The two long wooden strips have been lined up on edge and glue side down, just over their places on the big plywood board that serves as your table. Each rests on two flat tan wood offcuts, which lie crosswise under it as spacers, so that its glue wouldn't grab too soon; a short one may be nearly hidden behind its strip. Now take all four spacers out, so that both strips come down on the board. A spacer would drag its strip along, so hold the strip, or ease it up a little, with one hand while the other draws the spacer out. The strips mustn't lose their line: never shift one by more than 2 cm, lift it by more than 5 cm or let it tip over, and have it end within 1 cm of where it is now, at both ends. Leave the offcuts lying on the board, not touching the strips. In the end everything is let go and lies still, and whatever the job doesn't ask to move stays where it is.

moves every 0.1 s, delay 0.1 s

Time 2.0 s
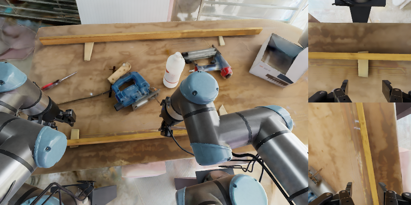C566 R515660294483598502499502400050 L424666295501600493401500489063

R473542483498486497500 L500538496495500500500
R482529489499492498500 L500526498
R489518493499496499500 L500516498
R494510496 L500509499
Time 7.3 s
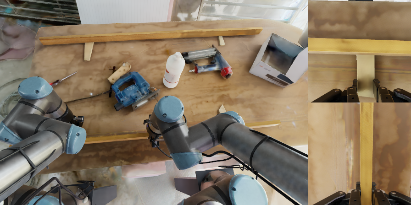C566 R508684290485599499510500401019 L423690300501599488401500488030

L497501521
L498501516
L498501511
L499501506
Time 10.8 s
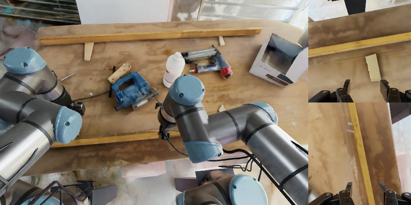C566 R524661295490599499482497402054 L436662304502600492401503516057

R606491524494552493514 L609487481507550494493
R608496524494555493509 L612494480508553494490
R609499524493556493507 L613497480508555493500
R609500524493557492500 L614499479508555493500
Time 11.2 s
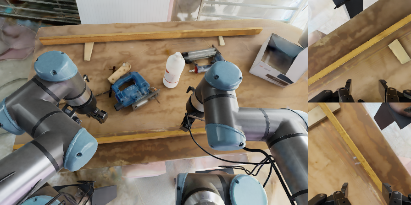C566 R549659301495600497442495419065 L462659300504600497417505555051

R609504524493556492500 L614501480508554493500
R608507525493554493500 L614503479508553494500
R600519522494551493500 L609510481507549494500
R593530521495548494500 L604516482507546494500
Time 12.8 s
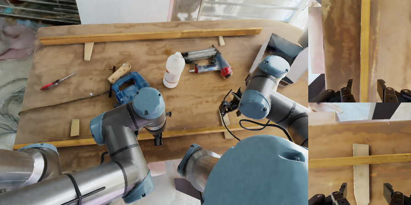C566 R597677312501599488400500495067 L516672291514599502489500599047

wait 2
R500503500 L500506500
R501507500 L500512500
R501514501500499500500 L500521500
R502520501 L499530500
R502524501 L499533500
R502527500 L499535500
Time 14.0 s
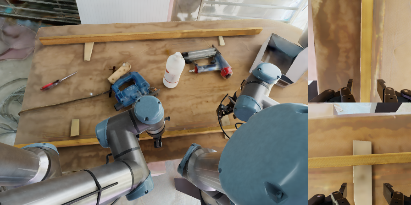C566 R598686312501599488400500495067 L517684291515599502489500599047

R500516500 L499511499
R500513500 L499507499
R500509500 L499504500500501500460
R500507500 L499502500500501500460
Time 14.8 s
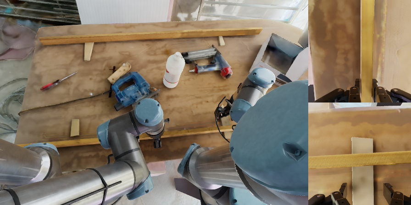C566 R598692312501599488400500494067 L517687291515599502490500600021

R500500501500499501460 L499492500499500500482
R500499501500499501460 L500490500500500500481
R500499501500500500460 L501491501500499499481
L502493501
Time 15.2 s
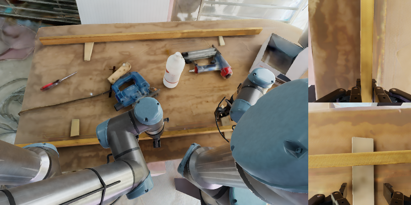C566 R598692312501599488400500494063 L516686291514599501490500600018

R500499501500500500460 L502495501
R500499501500500500460 L502496501
R500499500500500500462 L502497500
R500499500500500500462 L502497500
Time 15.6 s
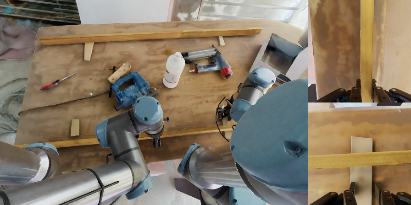C566 R598692313501599488400500494038 L516685291514599501490500599019

R500499500500500500462 L501497500
L501498500
hold
hold
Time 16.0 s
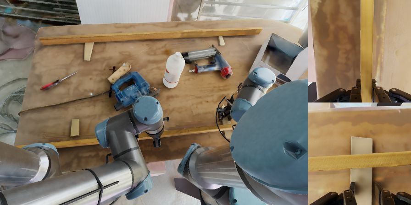C566 R598692313501599488400500494038 L516685291515599501489500599019

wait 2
R500499500
R500497500
R500498503 L500501501500501500490
R500498507
R499499517
R498500526
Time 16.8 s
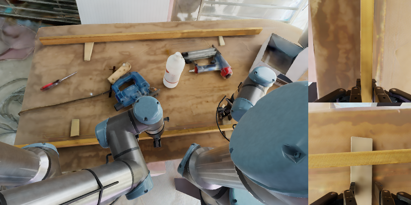C566 R598691314501599488400500494038 L517685291515599501490500600019

R496500536
R496501543
R496501544
R496501543
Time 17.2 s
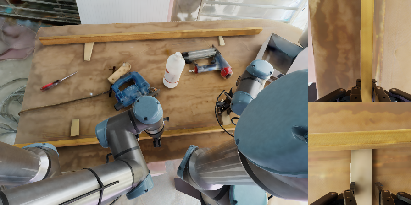C566 R597691321501599488400500494038 L517685291515599501490500600019

R496501534
R497501526
R498501517
R499501510
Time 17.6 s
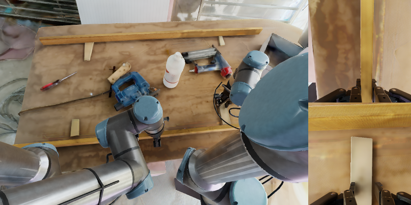C566 R596691330501599488400500494038 L517685291515599501490500600019

R499501505
R499501502
hold
hold
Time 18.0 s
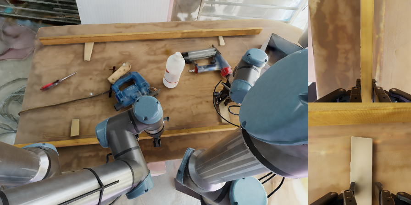C566 R596691332501599488400500494038 L517685291515599501490500600019

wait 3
R500500500 L500503500
R500501500 L500506500500500501490
R500501500500500500526 L500509500
R500502500500500500526 L499511500
R500501500500500500526 L499511500
R500501500500500500526 L499509500
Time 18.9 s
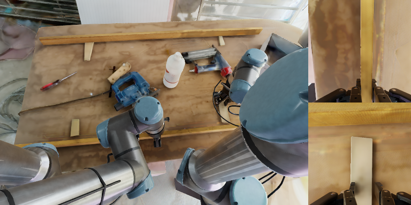C566 R596691332501599488400500494038 L517686291515599501490500600019

R500501500500500500525 L499507500500500501531
R500500500500500500510 L499506500500500501531
L499504499500500501531
L499503499500500501531
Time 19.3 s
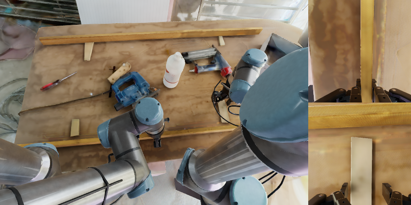C566 R596691332501599488400500494064 L517688291514599501490500600022

L499502499500500501528
L499502500500500500513
L499502500
hold
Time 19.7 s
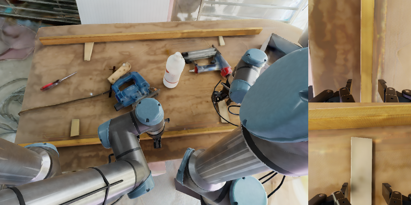C566 R596691332501599488400500494064 L517688291514599501490500600050

hold
hold
hold
hold
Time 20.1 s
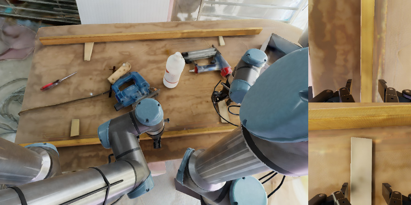C566 R596691332501599488400500494064 L517688291514599501490500600050

hold
R500489500 L500488500
R500477500 L500476500
R500458500 L500454501
R501442501 L501436502
R502429507502500500500 L497422515500500499500
R503422512 L493413527500500498500
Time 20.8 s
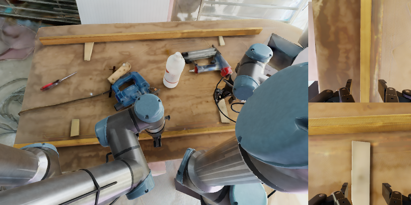C566 R596683332501599488400500494064 L516680292514599501490500600050

R505422525503500500500 L486419549501500497500
R507424536503500500500 L481428567501500496500
R509433550504500500500 L476443582501500495500
R511442561504501500500 L473454592501500495500
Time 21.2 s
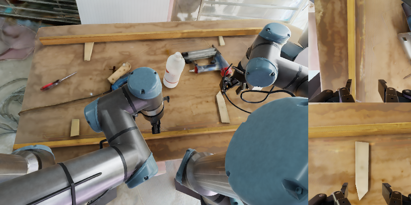C566 R597663338500599490400500494064 L513659304516599502490500600050

R513452570504501500500 L471463598501500494500
R514460576504501500500 L470469602501500494500
R515467580504501500495 L470472603501500494500
R516471583504500500495 L470473604501500494500
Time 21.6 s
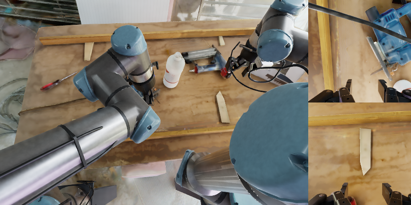C566 R601651355500600493400500495064 L507650327521598502490500600050

R516478585504500500494 L475477606501500494500
R516484586505500500490 L479480608501500493500
R516492587505501500500 L489488609501499493500
R516500588505501500500 L497495610500499493500
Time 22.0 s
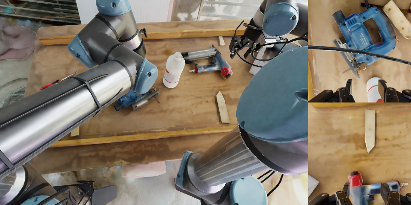C566 R604646372501600497400500495058 L502646349526597503490500600050

R516509587505501501500 L509505608500499493500
R516516586505501501500 L518512607500500493500
R516522585505500501500 L525518605501500493500
R516526585505500500500 L530522604501500493500
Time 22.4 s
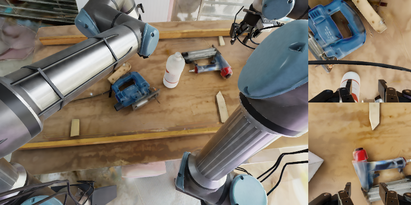C566 R608648395500600501400500496054 L504646379532595503489500599050

R516531583505500500500 L533524603501500494500
R515535582504501500500 L535526602501500494500
R514541577504501500500 L535528601501500494500
R513545572504501500500 L535529601501500494500
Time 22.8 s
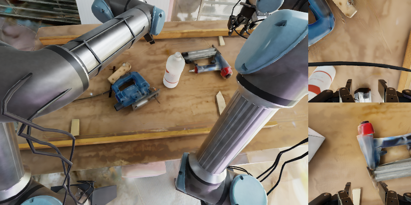C566 R612654413500600505400500496054 L511651400536593504489500599050

R511548562504501500500 L532534595500499495500
R510550553504500500500 L528538589500499495500
R508547542503500500500 L522541575500499496500
R506545534 L516543562500500496500
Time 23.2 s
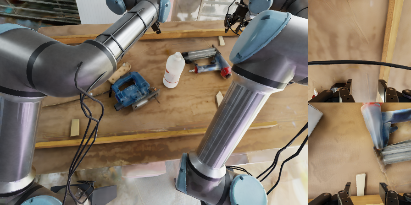C566 R614665428500600508400500497054 L518659424541591504489500599050

R505538525 L511539546
R504533519 L507535534
R502523512 L504525522
R501515508 L502516513
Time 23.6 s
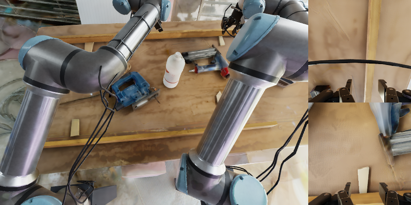C566 R616674435500600509400500496054 L522668437543590504489500599050

R501509504 L501509507
R500505503 L501505503
R500503502 L500502502
R500502501
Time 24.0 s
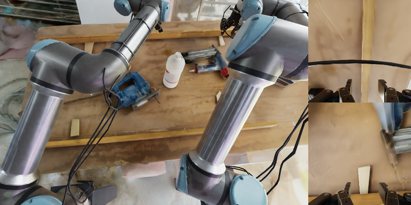C566 R616676436500600509400500496054 L522671439543590504489500599050

hold
hold
hold
hold
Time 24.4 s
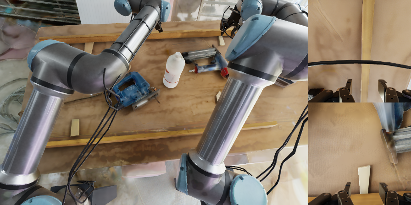C566 R616677436500600509400500496054 L522671439543590504489500599050

hold
R500504500 L501506500
R500508501 L501512500
R500514501 L501521501
R499520500 L501530501
R499525500 L501533501
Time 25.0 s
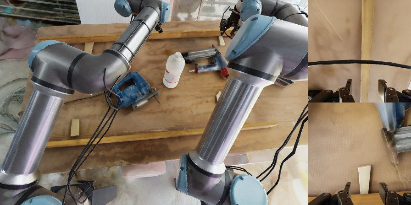C566 R616678437500600510400500496054 L522674439543590504489500599050

R499528499 L501534501
R499529499 L501531501
R500528499 L501528500
R500525499 L500522500
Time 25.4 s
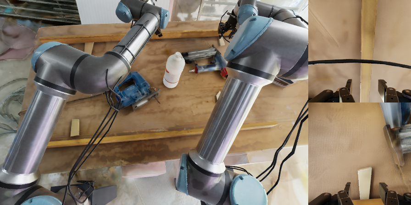C566 R616684437500600510400500496054 L522681440543590504489500599050

R500522499 L500517500
R500517499 L500511500
R500514499 L500508500
R500510499 L500505499500500500460
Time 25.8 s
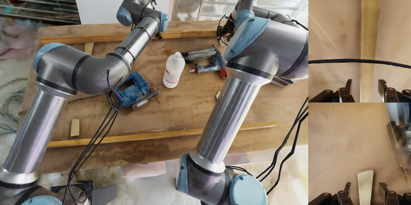C566 R616690437500600510400500496054 L522685440543590504489500599050

R500508499 L500503499500500500460
R500506499 L500502499500500500460
R500504499
R499503499 L500496500500500500460
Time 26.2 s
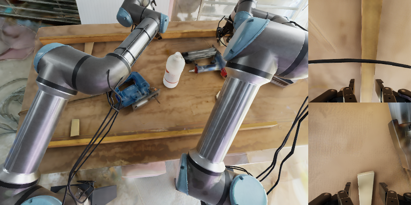C566 R616691437500600510400500496054 L522686440543590504489500599026

R499502499 L500492500500500500474
R499501499500500500460 L500490500500500500481
R500500499500500500460 L500488500500500500481
R500500499501500500460 L501489501501500500481
